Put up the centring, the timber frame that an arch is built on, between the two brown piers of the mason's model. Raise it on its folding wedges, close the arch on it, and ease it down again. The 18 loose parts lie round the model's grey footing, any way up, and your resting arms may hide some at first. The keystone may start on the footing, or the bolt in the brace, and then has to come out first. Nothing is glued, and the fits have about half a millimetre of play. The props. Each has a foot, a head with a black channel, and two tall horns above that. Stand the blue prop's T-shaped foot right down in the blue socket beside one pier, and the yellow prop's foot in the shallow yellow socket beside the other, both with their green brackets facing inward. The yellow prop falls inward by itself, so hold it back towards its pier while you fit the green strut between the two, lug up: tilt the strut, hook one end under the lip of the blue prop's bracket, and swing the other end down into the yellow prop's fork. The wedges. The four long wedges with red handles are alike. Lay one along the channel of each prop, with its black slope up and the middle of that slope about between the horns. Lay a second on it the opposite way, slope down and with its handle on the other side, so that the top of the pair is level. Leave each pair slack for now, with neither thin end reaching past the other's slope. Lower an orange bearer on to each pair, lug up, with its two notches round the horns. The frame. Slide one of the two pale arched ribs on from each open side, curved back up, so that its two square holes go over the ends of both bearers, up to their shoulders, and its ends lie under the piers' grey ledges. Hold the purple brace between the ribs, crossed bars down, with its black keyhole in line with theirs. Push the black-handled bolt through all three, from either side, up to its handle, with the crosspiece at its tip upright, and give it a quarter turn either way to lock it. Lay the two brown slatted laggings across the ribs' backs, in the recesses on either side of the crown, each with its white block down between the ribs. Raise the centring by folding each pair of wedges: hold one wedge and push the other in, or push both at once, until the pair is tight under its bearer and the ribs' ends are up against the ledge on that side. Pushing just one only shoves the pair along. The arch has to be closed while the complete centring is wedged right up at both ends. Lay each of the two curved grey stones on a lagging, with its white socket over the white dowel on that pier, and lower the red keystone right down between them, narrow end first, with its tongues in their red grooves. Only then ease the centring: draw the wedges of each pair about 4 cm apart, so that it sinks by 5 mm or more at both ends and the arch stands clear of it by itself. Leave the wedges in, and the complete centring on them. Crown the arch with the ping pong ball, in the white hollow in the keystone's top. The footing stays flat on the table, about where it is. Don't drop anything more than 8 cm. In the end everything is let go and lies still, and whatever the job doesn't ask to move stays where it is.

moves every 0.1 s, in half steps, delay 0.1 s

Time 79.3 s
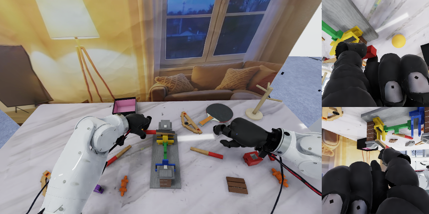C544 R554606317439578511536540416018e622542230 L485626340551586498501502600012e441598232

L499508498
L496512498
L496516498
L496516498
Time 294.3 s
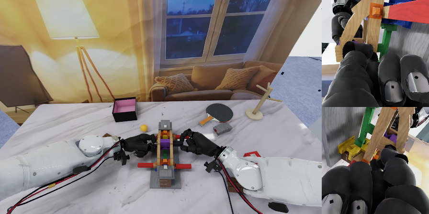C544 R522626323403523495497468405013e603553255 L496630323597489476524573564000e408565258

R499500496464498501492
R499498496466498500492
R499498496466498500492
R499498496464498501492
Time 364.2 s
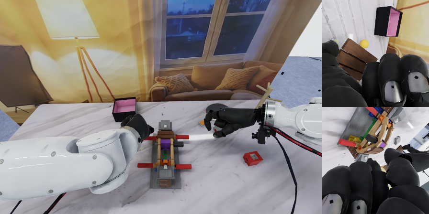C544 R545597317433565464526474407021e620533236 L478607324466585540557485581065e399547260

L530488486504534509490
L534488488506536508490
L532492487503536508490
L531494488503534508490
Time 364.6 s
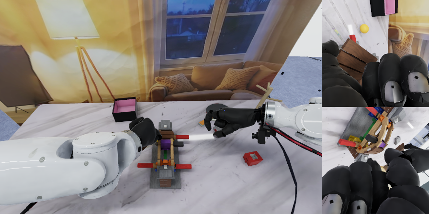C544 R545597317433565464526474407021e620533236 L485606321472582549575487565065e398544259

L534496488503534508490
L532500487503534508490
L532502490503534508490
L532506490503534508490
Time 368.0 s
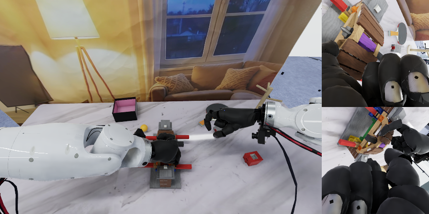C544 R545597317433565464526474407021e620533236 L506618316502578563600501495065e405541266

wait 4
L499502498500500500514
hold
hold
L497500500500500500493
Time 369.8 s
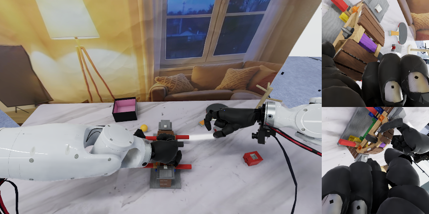C544 R545597317433565464526474407021e620533236 L506618316502578562600501495073e405541266

hold
L497492495
L493486490
L491480487
L490476485
L486470480
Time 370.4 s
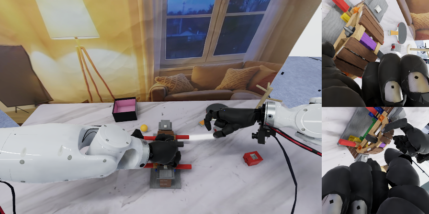C544 R545597317433565464526474407021e620533236 L504615313502578562600501495074e403539264

L484464477
L490476485
L498490497
L500498500
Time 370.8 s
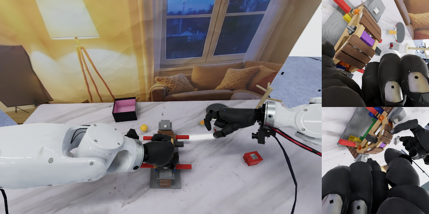C544 R545597317433565464526474407021e620533236 L502611311503578562600501495074e399538262

L500498500
R494526495499508506500 L482498498490492490500
R489552491498518511500 L464498498481484479500
R487576478492522513493 L458502500479484478500
R484578474492522513493 L466502500482486481500
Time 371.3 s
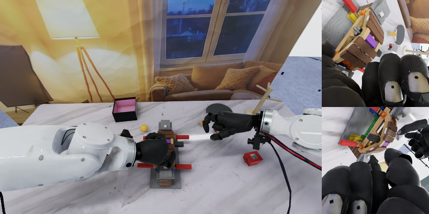C544 R543602317426561470518476405020e620535236 L498611310506583556600491502074e395538258

R487566478494518512500 L472504502485488486500
R484564477494518512495 L475504503485488486500
R483570480495522513495 L474504501483486483500
R485568476494516512500 L474504501487486485500
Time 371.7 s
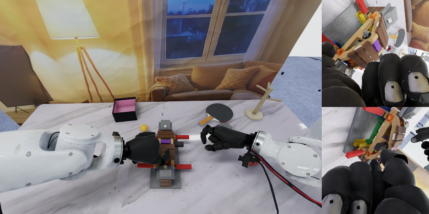C544 R541615314417552482505474403011e620541236 L493611310512588546597480512074e390539253

R487570478493516510500 L474506501486486483492
R487572482496522512500 L476506500482486481492
R488564479495518511500 L477506502485488486500
R487562478494516509492 L477508502484488484493
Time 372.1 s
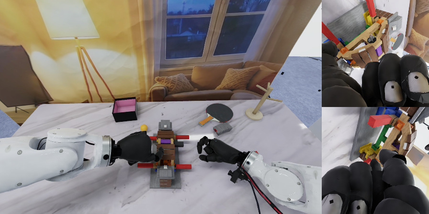C544 R538629310410543493493471404010e616549239 L488612310520591536592470525068e387541248

R488558486495518511492 L476510500479484478493
R477548485494512509500 L470512502477480477491
R473532490496508505500 L473514500477482477494
R483512497 L474514501478482476491
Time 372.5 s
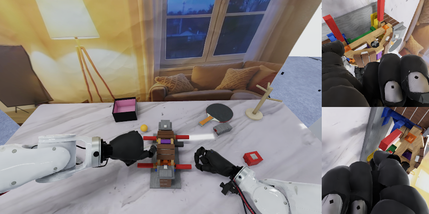C544 R534638308407538502486469406000e613556241 L483614310532592524582460542055e385542244

R494504499 L476516500477482477493
L476518500477482477491
L477516499477482477494
L477518499477480477492
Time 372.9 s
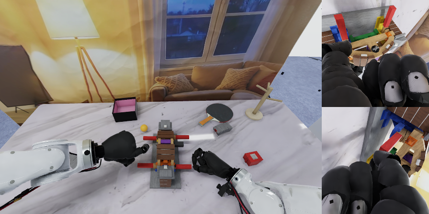C544 R533638308407537502486468406000e612557242 L480616310544588515569456557042e383545242

L480518499477482477494
L482520498477482477491
L482518498477482477493
L483520497477482477491
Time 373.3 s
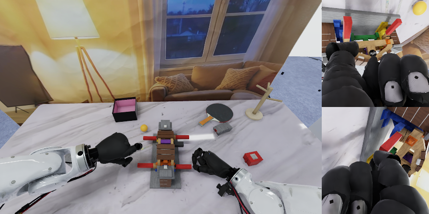C544 R533638308407537502485468406000e612557242 L476619310558581507553456573028e383547240

L484520499477482477494
L488522496477484477491
L490522497478484476493
L492522496477482477494
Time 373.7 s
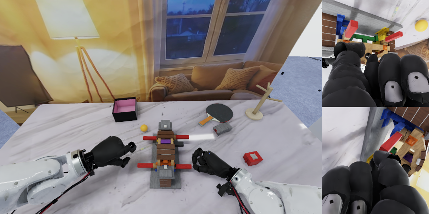C544 R533638308407537502485468406000e612557242 L473622310571570503535462586014e383550238

L494524495477482477500
L499522496478484476493
L499526496475484476500
L502526496475484476500
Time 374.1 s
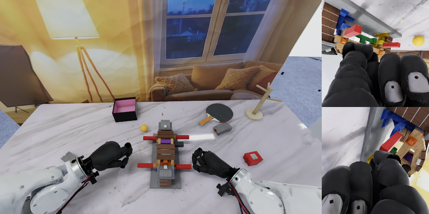C544 R533638308407537502485468406000e612557242 L472626309582557502517473595000e384554238

L504526495477484477500
L508526494479484478500
L509524496481486479500
L509520496485490486500
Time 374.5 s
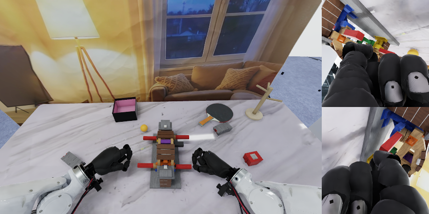C544 R533638308407537502485468406000e612557242 L472631309590543504501487599000e387559238

L510512497491494491500
L513506498495496493500
L514504500495498493500
L514506500494496495500
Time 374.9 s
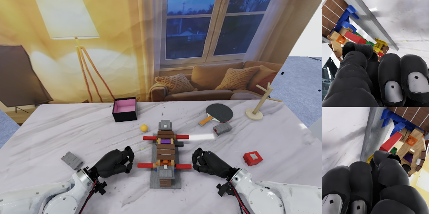C544 R533638308407537502485468406000e612557242 L474633309593537506496493600000e388562239

L512506499495498496500
L509502496
L504500499
hold
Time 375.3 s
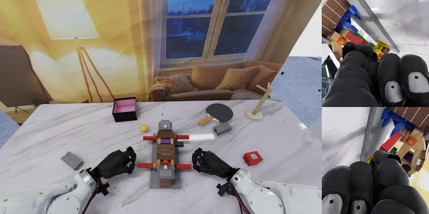C544 R533638308407537502485468406000e612557242 L476634309593536506495496600000e389563239

hold
R497500500 L507502500
R493500500 L512502499
R490500500 L513500501
R488498501 L512498499
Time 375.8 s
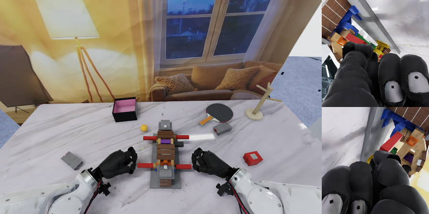C544 R532638308407538502485469406000e611557242 L477634309593536506495496600000e390563239

R487498499 L513496498
R486498498 L513496498
R486498498 L513496498
R482498496 L516496498
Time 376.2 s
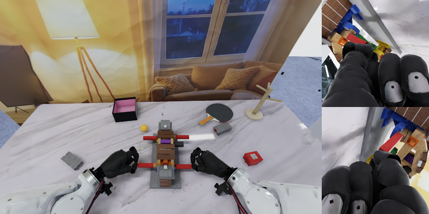C544 R531638309408538503484469406000e611557243 L479634309593536506495496600000e390564240

R479498495 L516496498
R475496496 L515496497
R479496495 L515496497
R482498496 L515496497
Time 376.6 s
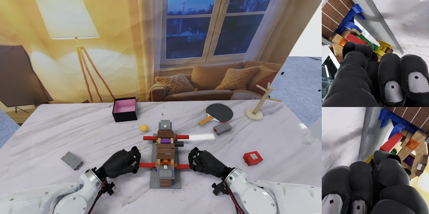C544 R529638309408538503484469406000e610558243 L481633309593536506495496600000e390564240

R487498495 L510496497
R492498496 L506498498
R495498496 L504498499
R495498496 L504498499
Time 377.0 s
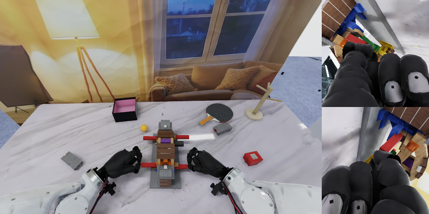C544 R528638309407538502485468406000e610558243 L482633308593536506495496600000e391564240

R495498496 L504498499
R495498496 L504498499
R495498496 L504498499
R496498498
R496498498
R496498498
hold
R524496503 L480500509502498499500
R551492506 L458502520502496496500
R567488526 L459508549503490493500
R569484542 L470514568503486493500
R565478550 L488510572503486490500
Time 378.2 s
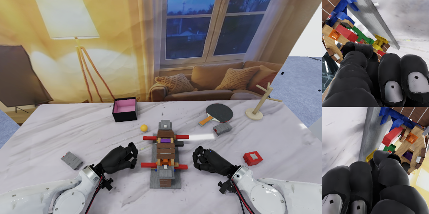C544 R535636310407536500487467406000e612556242 L477633315595531510491495599000e392565241

R554482562 L489512571503486490500
R542486573 L489512571503486493500
R534486576 L489512571503486493500
R518494578 L491510563501488492500
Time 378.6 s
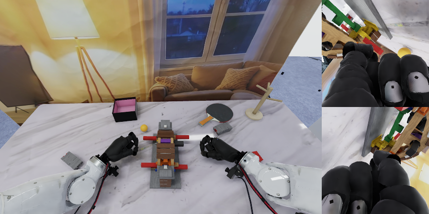C544 R544632323407536501487467406000e611554245 L477634331595523520481494598000e401572246

R504504575 L491510550503490493500
R495506565 L490510541502492496500
R502504540 L490508524
R497510527 L498506514
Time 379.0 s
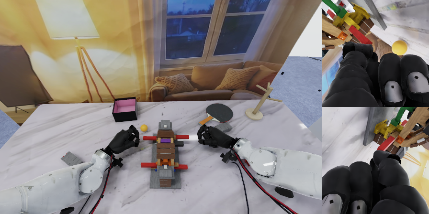C544 R542632334407537501486468406000e606556250 L476635339595518525476494597000e407575249

R491514526 L504506512500496500500
R486512525 L506504513
R493508522 L501506509
R499506516 L496506508
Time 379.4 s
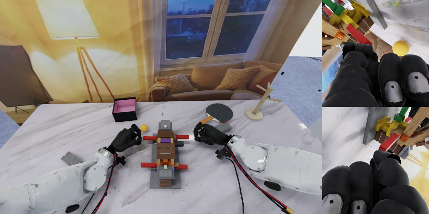C544 R539634338407537501486468406000e602558253 L479636341595518526475494597000e409576250

R501506512 L493504505
R497506510 L492504503
R496506508 L491504501
R496504508 L491502501
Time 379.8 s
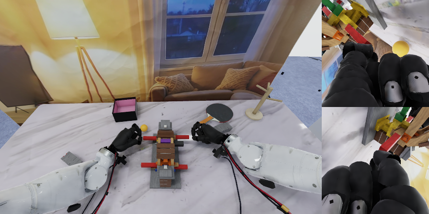C544 R537635340407537501487468406000e600560254 L479636341595518526475494597000e410577250

R497504510 L491502501
R501502509 L491504501
R506502508 L490504503
R510502507 L490504503
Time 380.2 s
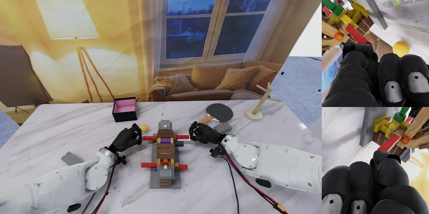C544 R535635340407537501487468406000e599560255 L479636341595518526475494597000e410577250

R509502506 L490504503
R511502505 L491504501
R511502505 L491504501
R509502506 L491504501
R509502506 L491504501
R511502505 L491504501
R510502503 L491504501
R508502504 L493502500
R508502504 L496500501
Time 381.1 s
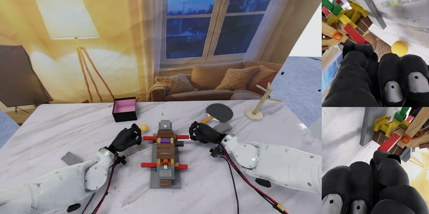C544 R535635341407537501486468406000e599560255 L479636341595518526475494597000e410577250

R508502504
R510502503
R510502503
R508502504
R507502503
R507502503
R507502503
R507502503
R507502503
R505502504
R504502502
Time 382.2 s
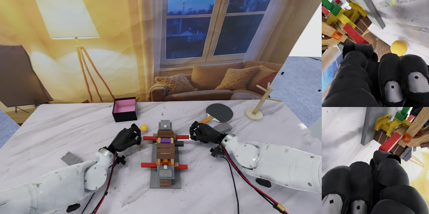C544 R535635341407537502486468406000e599560255 L478636342595518526474494596000e410577250

hold
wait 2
R496500501 L503500500500498497500
R490500503 L506500501
R487498502 L510502497
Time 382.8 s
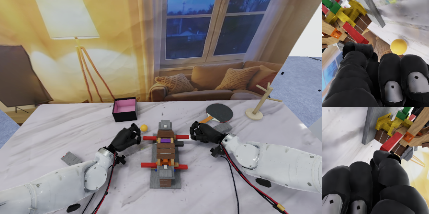C544 R535636341407538502485468406000e599560255 L478636342595517527473494596000e410577250

R488496501 L513502498
R488496501 L514502500
R486494500 L516500498
R484494502 L513502498
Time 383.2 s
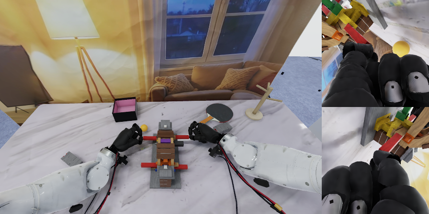C544 R534636341407538502485468406000e598560255 L480636342595517528473494596000e411577250

R480494499 L518500497
R480492499 L521500495
R479494498 L523500494
R482494498 L523500494
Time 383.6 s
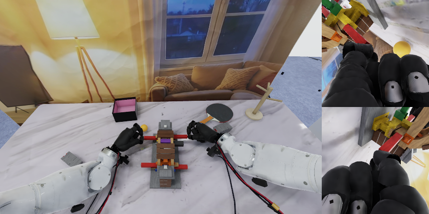C544 R532635342407538503484468406000e598560256 L481636342594517528472494596000e412578250

R480494497 L521502495
R486496498 L518500494
R489496498 L512500496
R492496499 L508500497
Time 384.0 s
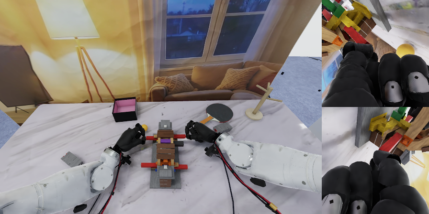C544 R530635342407538503484468406000e597560256 L483636342594517528472494596000e413578251

R493496497 L508500497
R493498497 L508500497
R493498497 L508500497
R494498499 L508500497
R494498499 L505502497
R494498499 L503502498
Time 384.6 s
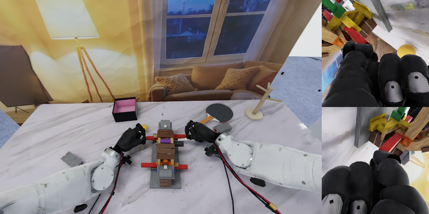C544 R530635342407538503484468406000e597560256 L484636342595517528473494596000e413578251

R493498497 L503500498
R493498497 L503500498
R494498499 L503500498
R494498499 L503500498
R496498498 L503500498
R496498498
R494498499
R494498499
R496498498
R495498496
R495498496
R494498499
R494498499
R494498499
R494498499
R496498498
R493498497
R493498497 L503500500
R492498499 L504500499
R490498497 L504500499
R490498497
R490498497
R490498497
R490498497
R490498497
R490498497
R490498497
R490498497
R490498497 L504500499
R490498497 L504500499
R488498496 L506500498
R488498496 L507500500
R488498496 L507500500
R489498495 L506500498
R489498495 L506500498
R489498495 L506500498
R489498495 L506500498
R489498495 L506500498
R489498495 L506500498
R489498495 L506500498
R488498496 L506500498
R487498495 L509500499
R487498495 L509500499
R485498496 L509500499
R485498496 L509500499
R487498495 L509500499
R487498495 L510500497
R487498495 L510500497
R487498495 L509500499
R487498495 L509500499
R487498495 L510500497
R487498495 L509500496
R508500484 L486500488
R529500472 L463500479497500500500
R527506449 L461498459496496501500
